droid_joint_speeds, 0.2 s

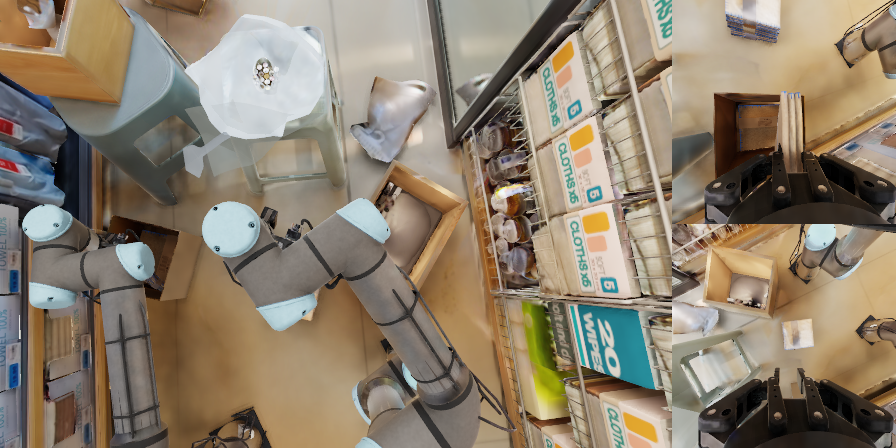R joints 98 -88 63 -67 -89 -32, 454 -99 495, 3 2 -100, -65 76 0, 32. L joints 74 -68 68 -77 -84 -66, 611 301 277, -20 17 -97, -73 63 26, 26. Camera 316 -200 1341, 12 -6 -99, -46 -89 0

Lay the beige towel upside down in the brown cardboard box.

[-0.12, -0.09, 0.12, -0.03, 0.01, -0.10, 0.63, -0.02, 0.07, 0.04, 0.01, 0.06, -0.04, 1.00]
